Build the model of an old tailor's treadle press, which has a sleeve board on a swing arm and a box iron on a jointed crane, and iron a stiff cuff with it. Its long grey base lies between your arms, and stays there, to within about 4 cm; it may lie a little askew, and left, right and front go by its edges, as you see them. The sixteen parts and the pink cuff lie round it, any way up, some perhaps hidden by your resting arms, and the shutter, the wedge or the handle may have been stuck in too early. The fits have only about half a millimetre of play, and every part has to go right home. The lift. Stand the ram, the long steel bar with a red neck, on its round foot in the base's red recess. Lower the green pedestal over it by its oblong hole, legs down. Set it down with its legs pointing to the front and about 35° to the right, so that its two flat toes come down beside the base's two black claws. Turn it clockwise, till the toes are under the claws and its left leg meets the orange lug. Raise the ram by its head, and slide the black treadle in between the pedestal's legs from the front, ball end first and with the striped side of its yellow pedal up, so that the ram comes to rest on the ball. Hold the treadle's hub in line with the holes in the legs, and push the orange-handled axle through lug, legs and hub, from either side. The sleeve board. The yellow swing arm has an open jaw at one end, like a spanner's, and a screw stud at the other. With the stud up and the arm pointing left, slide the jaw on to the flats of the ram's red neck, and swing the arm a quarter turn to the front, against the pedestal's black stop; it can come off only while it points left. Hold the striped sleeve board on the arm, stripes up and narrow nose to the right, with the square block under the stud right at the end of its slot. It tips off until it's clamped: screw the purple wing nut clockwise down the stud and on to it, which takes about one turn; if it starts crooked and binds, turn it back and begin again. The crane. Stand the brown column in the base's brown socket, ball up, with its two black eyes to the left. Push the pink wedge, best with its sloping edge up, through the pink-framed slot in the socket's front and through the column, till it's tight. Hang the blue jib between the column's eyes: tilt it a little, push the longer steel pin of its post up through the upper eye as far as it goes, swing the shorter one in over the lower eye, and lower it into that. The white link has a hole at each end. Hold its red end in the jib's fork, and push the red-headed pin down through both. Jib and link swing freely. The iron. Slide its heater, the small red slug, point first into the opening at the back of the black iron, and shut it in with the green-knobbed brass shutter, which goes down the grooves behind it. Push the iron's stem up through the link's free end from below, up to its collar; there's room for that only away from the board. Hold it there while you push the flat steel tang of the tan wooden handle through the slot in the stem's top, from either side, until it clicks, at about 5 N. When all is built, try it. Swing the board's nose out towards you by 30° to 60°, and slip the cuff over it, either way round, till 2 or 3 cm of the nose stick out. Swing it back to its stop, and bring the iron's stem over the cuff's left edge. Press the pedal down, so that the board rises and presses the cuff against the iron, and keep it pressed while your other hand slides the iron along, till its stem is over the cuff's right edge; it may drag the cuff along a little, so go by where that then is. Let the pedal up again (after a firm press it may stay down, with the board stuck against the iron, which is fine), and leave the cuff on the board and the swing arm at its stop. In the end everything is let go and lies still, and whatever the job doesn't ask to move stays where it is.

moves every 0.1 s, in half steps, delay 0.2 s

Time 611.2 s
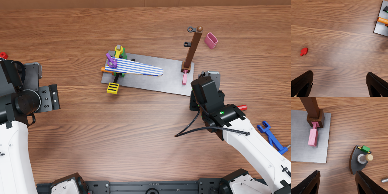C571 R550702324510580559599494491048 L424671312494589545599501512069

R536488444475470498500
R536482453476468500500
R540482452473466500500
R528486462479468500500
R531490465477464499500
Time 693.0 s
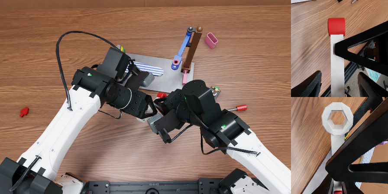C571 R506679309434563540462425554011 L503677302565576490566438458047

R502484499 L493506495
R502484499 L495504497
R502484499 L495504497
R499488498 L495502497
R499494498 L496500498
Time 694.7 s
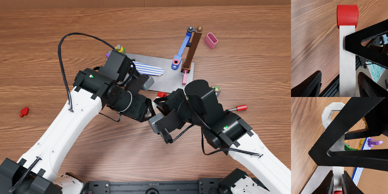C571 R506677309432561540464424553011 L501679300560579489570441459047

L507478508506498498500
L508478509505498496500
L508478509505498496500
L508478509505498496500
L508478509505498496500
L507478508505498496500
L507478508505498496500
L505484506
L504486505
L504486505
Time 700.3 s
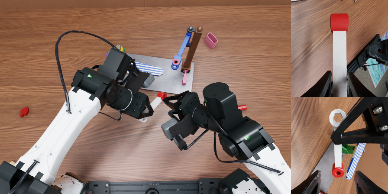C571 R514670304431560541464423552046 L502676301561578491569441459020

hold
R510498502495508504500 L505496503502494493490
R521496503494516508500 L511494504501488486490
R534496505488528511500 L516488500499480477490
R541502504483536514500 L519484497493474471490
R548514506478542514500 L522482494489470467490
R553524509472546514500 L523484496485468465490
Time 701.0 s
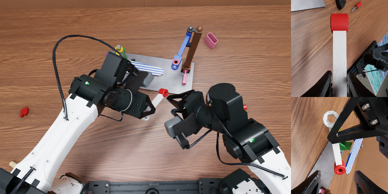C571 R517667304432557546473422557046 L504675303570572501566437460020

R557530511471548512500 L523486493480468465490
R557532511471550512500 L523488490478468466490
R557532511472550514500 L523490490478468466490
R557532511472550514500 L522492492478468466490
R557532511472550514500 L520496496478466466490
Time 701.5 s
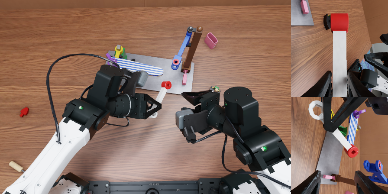C571 R526666306439556555495427569046 L509671305583553517556423469020

R557530511472550514500 L517500501478466469490
R559530510472550514500 L517502507476464470490
R560526511473550515500 L516502512478462469490
R557520511476550515500 L513502515479460470490
R556514512476550515500 L513504518479458470490
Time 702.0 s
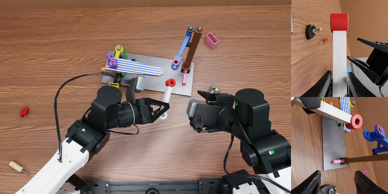C571 R538668308452561563525441577046 L515667303591527532535409480020

R556510512479550516500 L511502522481456469490
R557502514482550516500 L510502526482456468490
R557498514482550516500 L507508529484454469490
R556498515482550516500 L506516532482454470490
R556498515483550514500 L506522537482458476490
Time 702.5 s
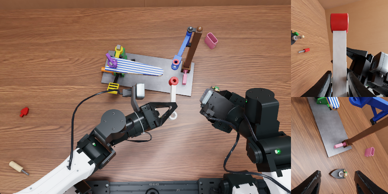C571 R548670309465566566552455572046 L520662302588505548513402487020

R556502515481550514500 L504520544483462480490
R557502514481550514500 L505520549485472489490
R559500515482550513500 L505520549486480496490
R557502514483550514500 L505512536490488498490
R559502512483550514500 L504494529496492495490
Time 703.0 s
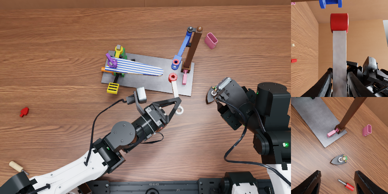C571 R558670311478573565575470559046 L522666307579500562503400496020

R557502511482550513500 L503482524500492494490
R557498511484550512500 L503484521502492496490
R557500511484550512500 L503484521500494497490
R559500510484550512500 L503486521500494497490
R557502511484550512500 L504486520502494499490
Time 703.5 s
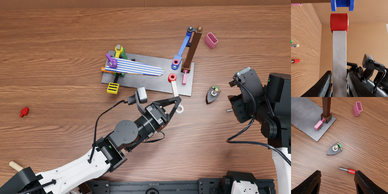C571 R568671313490580559592484537046 L523667308578500562502400498020

R557502511484550512500 L503488519502494499490
R556502509484550512500 L503488519502494499490
R558502508484550512500 L503488519502494499490
R552510508484550512500 L503488521502494499490
R546516507484550512500 L503488521502494499490
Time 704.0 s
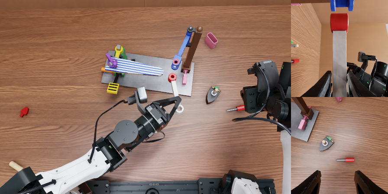C571 R578671315498587550599497510046 L523666308578500562501400498020

R537528505484550512500 L502490517502494499490
R532534504484552512500 L500492516
R527540500484552512500 L500492516
R527544500484554512500 L500492516
R526548499481554511500 L501490513
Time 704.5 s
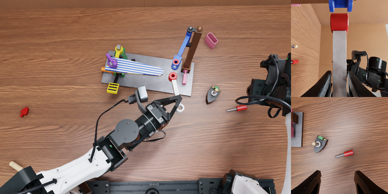C571 R583676317501592540598506482046 L523666308578500563501400498020

R524552497481554511500 L501490513
R526554496481554511500 L501490513
R524554495481554511500 L502490514
R524556495479554510500 L501490513
R523558496478552511500 L499494511
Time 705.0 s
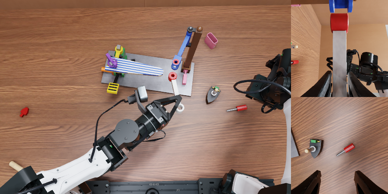C571 R585684318502596529588512454046 L523666309577500563501400498020

R524558495479552510500 L501496510
R523556496479552510500 L501496510
R522552494479552510500 L501496510
R521552497479552510500 L501494510
R520550498482552510500 L501494510
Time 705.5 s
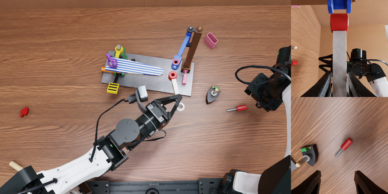C571 R588694318499599515569511428046 L523666309577499564501400498020

R520546501482552510500 L501494510
R518544503485550510500 L501494510
R517542504485548510500 L501494510
R511530504490536506500 L499496508
R510524505491532505500 L498498504
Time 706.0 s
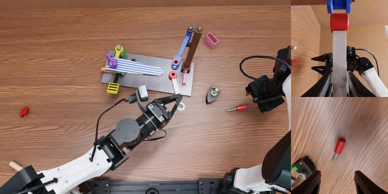C571 R591702317495600504546506412046 L523665309577499564501400498020

R510522505492528507500 L500500503
R511524504491528505500
R508520501493522504500
R506518500494518502500
R507520502494518502500
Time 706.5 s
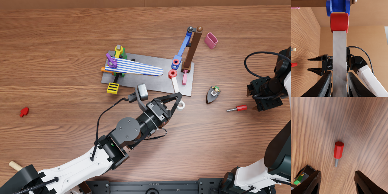C571 R592707318490599499528502404046 L523665310576499565501400498020

R507518502494514502500
R507518502494514502500
R508514503496512501500
R507512502496510498500
R506510500496508498500
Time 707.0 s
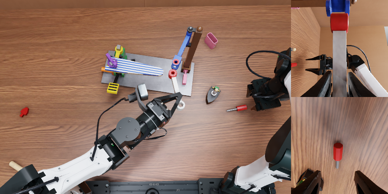C571 R592709318487599498522500402046 L523665310576499565501400498020

R506508500497506497500
R506508500
R506508500
R506510500
R506510500
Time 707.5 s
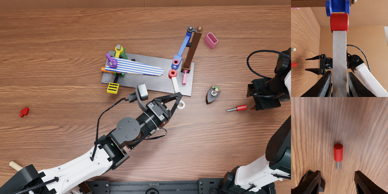C571 R592709318487599497519500402046 L523665310576499565501400498020

R506508500
R506508500
R506508500
R506508500
R506508500
R506508500
R504506499
R503504497
R503504497
R503504497
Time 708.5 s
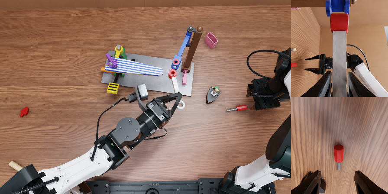C571 R592710319487599497518500402046 L523665310576499565501400497020

R503504497
R503504497
R503504497
R503502497
R503502497
R503502497
R503502497
R503502497
R500518497
R497534497
R493550492
R489556478491500502500
R489550475490500504500
R487540476491498502500
R487536479493498501500
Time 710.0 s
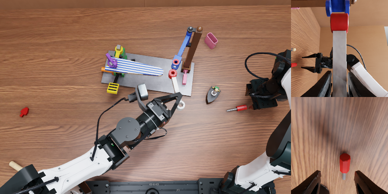C571 R593716321488599500517502401046 L523665310576499565501400497020

R487534479493498501500
R489530478491498502500
R489530478491498502500
R487530479493498501500
R487530479493498501500
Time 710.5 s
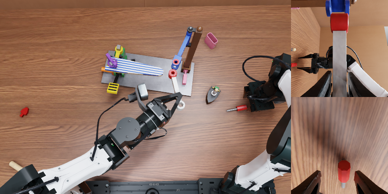C571 R593720321488599500516502401046 L523665310576499565501400497020

R487524479493498501500
R487518479493498501500
R487516479493498501500
R487514479493498501500
R489514481493498501500
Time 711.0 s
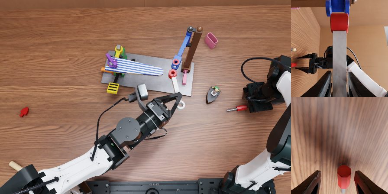C571 R593722320488599500516502401046 L523665310576499565501400497020

R489514481493498501500
R489514481493498501500
R489514481493498501500
R489514481493498501500
R490510485494498500500
R495506491
R499502496
R500502497
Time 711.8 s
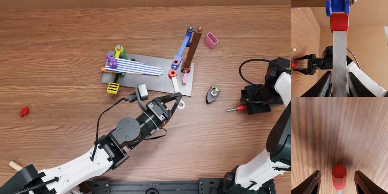C571 R592724319487599498517500401046 L523665310576499565501400497020

R500502497
R499502496
R499502496
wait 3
R502500499500500500460
R500498500500500500460
R500498500500500500479
R500498500500500500484
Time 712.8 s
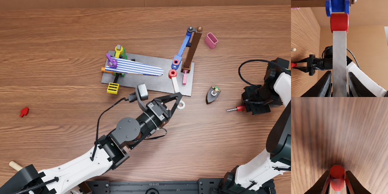C571 R592724318487599497517499401017 L523665310576499565501400497020

R500498500500500500484
R500498500500500500484
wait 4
R500480500
R499460498
R498434504502498499490
R500412521512496495490
R495396534526486493490
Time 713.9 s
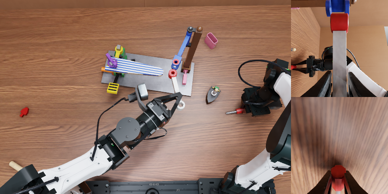C571 R590722314485598490517493402017 L523665310576499565501400497020

R486390533533478492490
R475390530539470493490
R467390532540464494490
R463392530541462496490
R460396530540460497490
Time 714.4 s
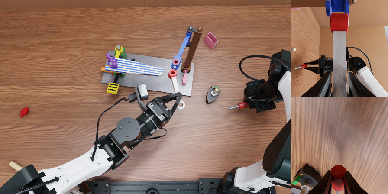C571 R587705317491599504529506404017 L523665310576499565501400497020

R457398527541458498490
R456398525541458498490
R454398524541458498490
R452398524541458498490
R452402524541458498490
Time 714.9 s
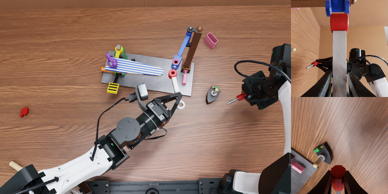C571 R579689320491597522550524417017 L523665310576499565501400497020

R450404522541456498490
R451406519541456498490
R449404521543456497490
R449406521543456497490
R449406521544456499490
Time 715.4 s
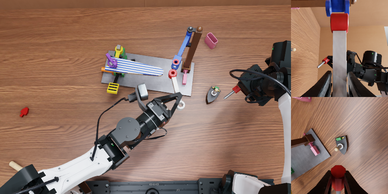C571 R571676323485591538569537437017 L523665310576499565501400497020

R448408519544456499490
R446408518546456497490
R445410516546454497490
R447412515544454496490
R447416512543454497490
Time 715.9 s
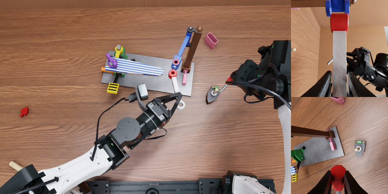C571 R563665326477582552581546465017 L523665310576499565501400497020

R445416511543454497490
R444418509546454497490
R444418509546454497490
R443424505546454497490
R443430502543454497490
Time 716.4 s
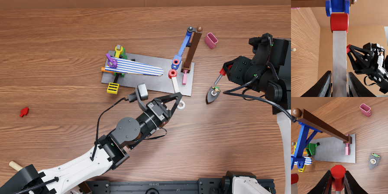C571 R555656330465570562588548496017 L523665310576499565501400497020

R443434499543454497490
R444442496540454497490
R444450496540454497490
R444456493539452495490
R442464492537452497490
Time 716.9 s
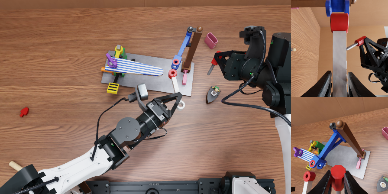C571 R546647333451556567586542528017 L523665310576499565501400497020

R442468492537452497490
R442474492534452497490
R445480492533454495490
R445486495533454495490
R445490495533454495490
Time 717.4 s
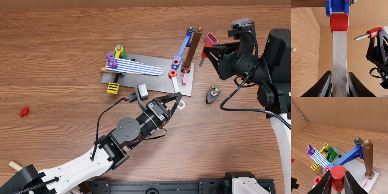C571 R537641335436542564577530557017 L523665310576499565501400497020

R447492494533452495490
R449494494533454495490
R462496490526464496490
R465498488523468499490
R470496489523470499490
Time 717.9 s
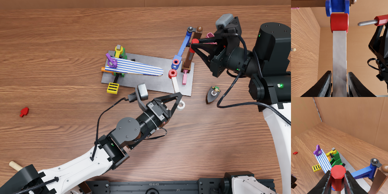C571 R529640337424534555562515577017 L523665310576499565501400497020

R470498489520470498490
R477500489514476498490
R478498490513478499490
R476496491514480501490
R479496492513482502490
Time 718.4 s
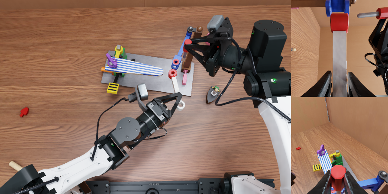C571 R525641337419531549553506584017 L523665310576499565501400497020

R484500490511482501490
R484502490508484501490
R486502491508486501490
R488500489507488502490
R491498489504490502490
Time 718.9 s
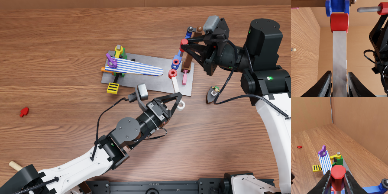C571 R523641337416529547549502587017 L523665310576499565501400497020

R491496489504490502490
R492496491504490502490
R492496491504490502490
R492496491503490503490
R494494490503490503490
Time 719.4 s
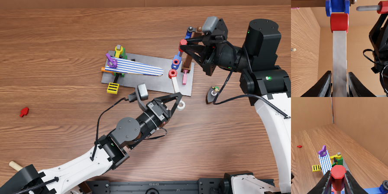C571 R523641337416528546548500588017 L523665310576499565501400497020

R494494490503492503490
R494494490503492503490
R494494490503492503490
R495494491504492502490
R494494490504492502490
R495494491504492502490
R494494490503492503490
R494494490503492503490
R495494491503492503490
R495494491504492502490
R494494490504492502490
R494494490504492502490
R495494491503492503490
R495494491503492503490
R494494490503492503490
R494494490503492503490
R495494491504492502490
R495494491504492502490 L501500504
R494494490504492502490 L502500509
R494494490503492503490 L502500511499498498490
R495494491503492503490 L503498513
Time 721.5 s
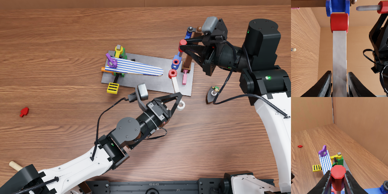C571 R523642337416528546548501588017 L523666311576500565501400498020

R494494490503492503490 L501496510
R494494490504492502490 L501496507
R494494490504492502490 L500494503
R494494490504492502490 L500494503
R495494491503492503490 L500494503
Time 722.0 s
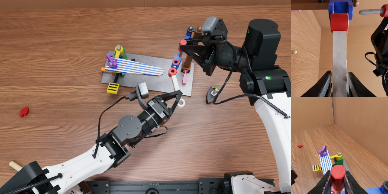C571 R523642337416528546548501588017 L523666312575500566501400498020

R495494491503492503490 L500494503
R495494491503492503490 L501494502
R496496493504494502490 L501494502
R495496494504494502490 L501494502
R498496494503494500490 L501496502
R498496494 L501496502
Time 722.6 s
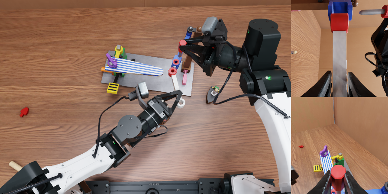C571 R522641337415528545547500588017 L523666312575500566501400498020

R498496494
R496494495
R496494495 L501496502
R496494495
R497494497
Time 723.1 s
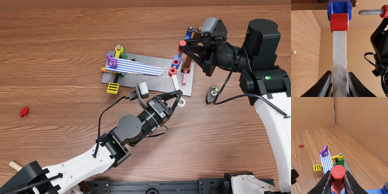C571 R522642337415528544546500589017 L524665312575499566501400498020

R499494496
R499494496
R497494497
R497494497
R497494497
R497494497
R497494497
R497494497
R497494497
R497494497 L498500501
R499494498 L498502504
R499494498 L498502504
R500494500
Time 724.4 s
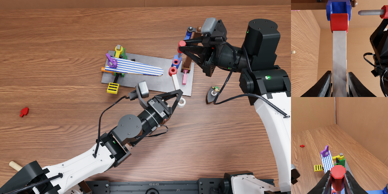C571 R522641336414527543545500589017 L524665313575499566500400498020

R500494500
R500494500
R500494500
R500494500
R500494500
R501494502
R500494500
R500494500
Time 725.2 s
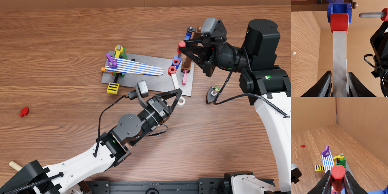C571 R522642336414527543544500590017 L523665313575499566500400498020

R501494502
R501494502
R501494502
R501494502
R501494502
R501494502
R501494502
R501494502
R501494502
R501496502
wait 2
L501500502
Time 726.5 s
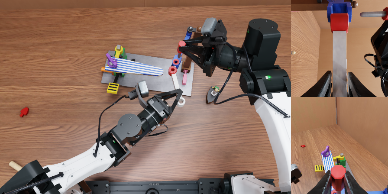C571 R522641336414527543544500590017 L523665313575499566500400498020

L502500506500498503490
L504498507
L505500509
L502506509
L502508509
L501510507
L500510506
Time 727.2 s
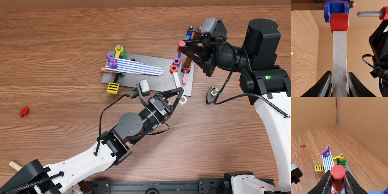C571 R522641336414527543544500590017 L524664313576498566500400497020

L498510507
L498510507
L498510507
L497510508
L498510507
L498510507
L497510508
L497510508
L498510507
L497510508
L497508508
L498510507
L497510508
L497510508
L497510508
L497510508
L497510508
L498508507
L498508507
L497508505
